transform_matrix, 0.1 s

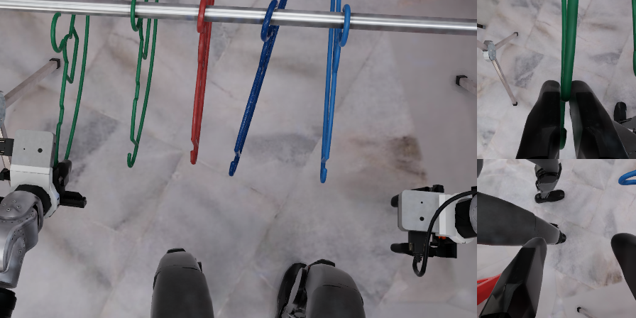R 201 -191 768, 0 61 -79, 100 -2 -2, 49. L 266 291 751, 60 -5 -79, -8 -100 0, 5. Camera 92 26 1706, 20 1 -98, 5 -100 0
right matrix: 0.027 1.000 -0.001 0.201 0.791 -0.021 0.611 -0.191 0.611 -0.017 -0.792 0.768; gripper: 0.049
left matrix: 0.793 -0.076 0.605 0.266 -0.059 -0.997 -0.049 0.291 0.607 0.004 -0.795 0.751; gripper: 0.005

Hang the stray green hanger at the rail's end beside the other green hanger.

right matrix: 0.027 1.000 -0.001 0.201 0.791 -0.021 0.611 -0.190 0.611 -0.017 -0.792 0.768; gripper: 0.050
left matrix: 0.796 -0.058 0.603 0.281 -0.039 -0.998 -0.045 0.288 0.604 0.012 -0.797 0.748; gripper: 0.000
